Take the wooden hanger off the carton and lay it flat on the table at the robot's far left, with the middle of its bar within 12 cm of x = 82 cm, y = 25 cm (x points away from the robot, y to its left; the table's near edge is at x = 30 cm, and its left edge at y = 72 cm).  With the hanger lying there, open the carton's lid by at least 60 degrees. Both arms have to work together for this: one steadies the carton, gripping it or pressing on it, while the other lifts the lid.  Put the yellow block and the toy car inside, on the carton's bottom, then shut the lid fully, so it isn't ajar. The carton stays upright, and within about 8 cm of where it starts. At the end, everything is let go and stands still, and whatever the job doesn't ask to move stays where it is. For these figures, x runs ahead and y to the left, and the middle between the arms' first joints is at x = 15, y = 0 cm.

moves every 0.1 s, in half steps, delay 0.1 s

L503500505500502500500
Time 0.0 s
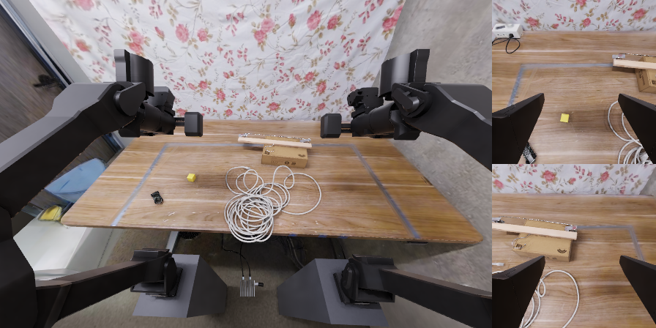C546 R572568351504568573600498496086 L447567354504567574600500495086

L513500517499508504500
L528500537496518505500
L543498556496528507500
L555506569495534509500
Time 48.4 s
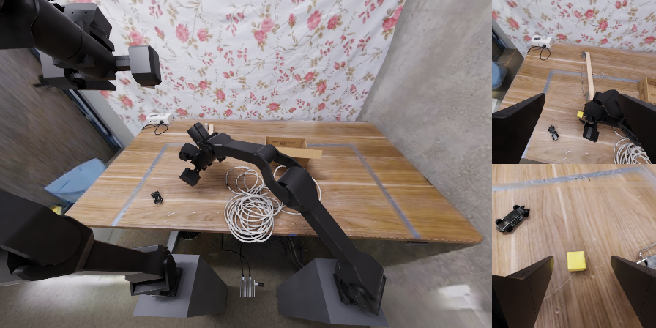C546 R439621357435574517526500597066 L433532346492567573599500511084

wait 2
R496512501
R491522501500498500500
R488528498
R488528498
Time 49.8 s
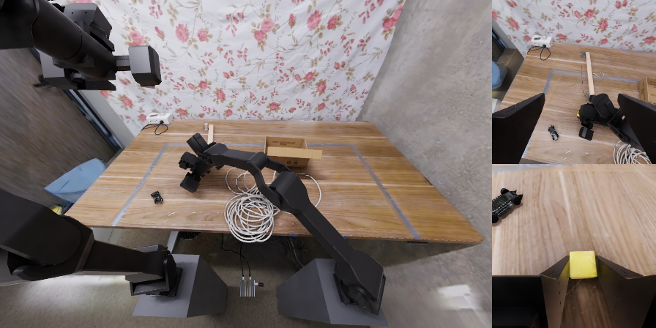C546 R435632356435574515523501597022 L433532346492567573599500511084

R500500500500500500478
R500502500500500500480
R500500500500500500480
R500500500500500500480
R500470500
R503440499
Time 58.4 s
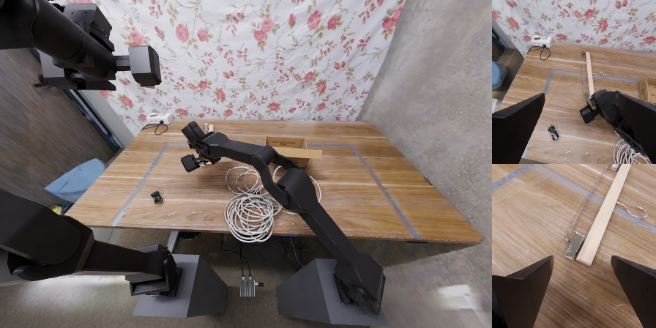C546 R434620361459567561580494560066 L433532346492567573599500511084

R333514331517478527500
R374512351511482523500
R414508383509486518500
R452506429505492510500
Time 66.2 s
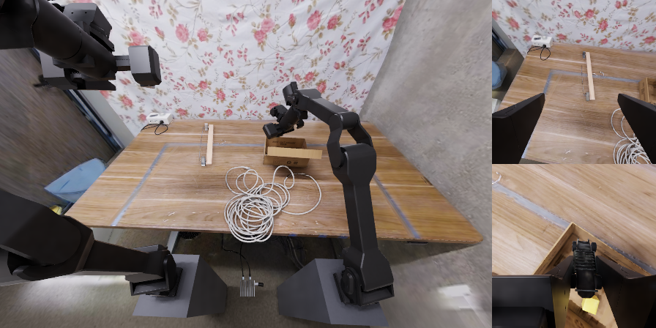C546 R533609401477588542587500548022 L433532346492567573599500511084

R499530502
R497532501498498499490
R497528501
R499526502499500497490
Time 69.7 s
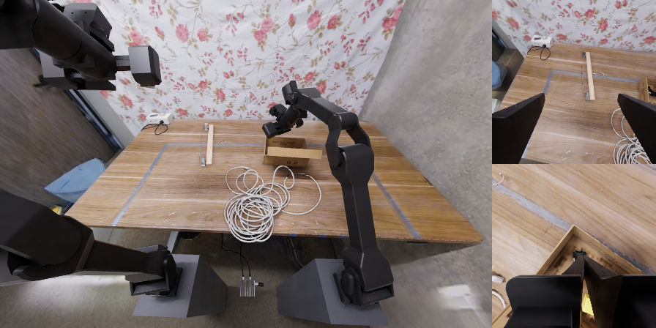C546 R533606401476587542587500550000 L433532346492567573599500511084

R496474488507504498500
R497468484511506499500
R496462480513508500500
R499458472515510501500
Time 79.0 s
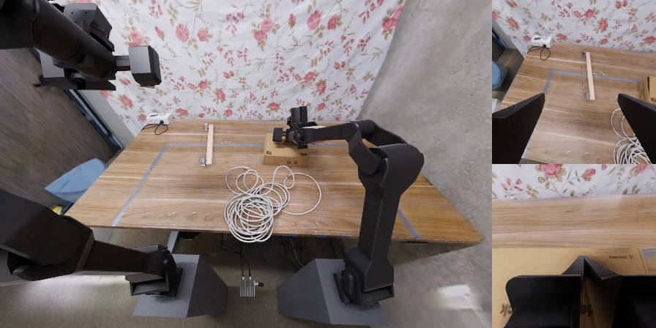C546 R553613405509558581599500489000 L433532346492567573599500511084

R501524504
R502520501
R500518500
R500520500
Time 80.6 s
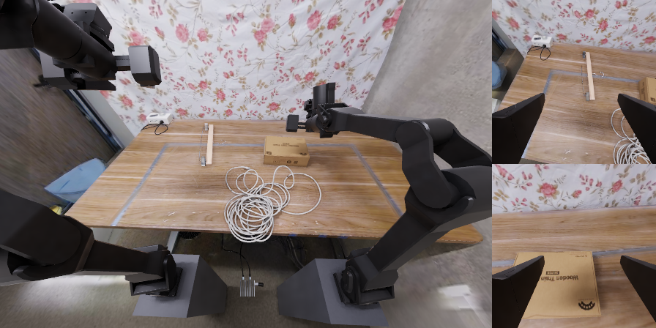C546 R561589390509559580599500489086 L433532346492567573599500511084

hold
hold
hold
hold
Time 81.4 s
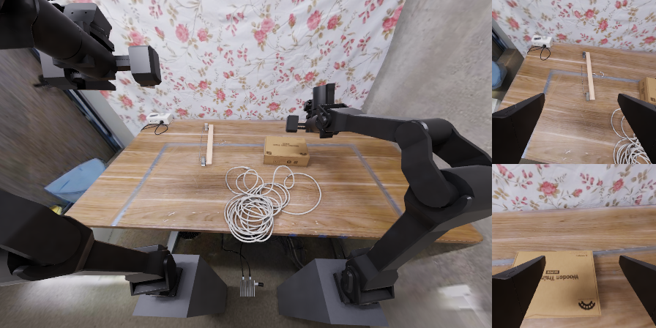C546 R560589390509559580599500489085 L433532346492567573599500511084

hold
hold
hold
hold
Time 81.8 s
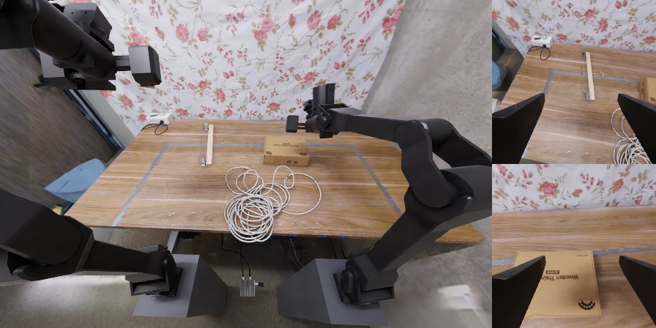C546 R560589390509559580599500489085 L433532346492567573599500511084

hold
hold
hold
hold
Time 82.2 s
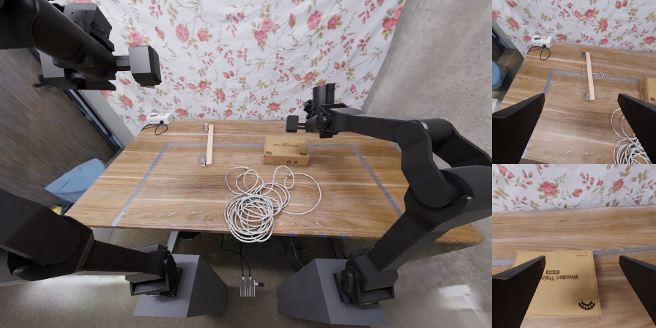C546 R560589390509559580599500489085 L433532346492567573599500511084

done
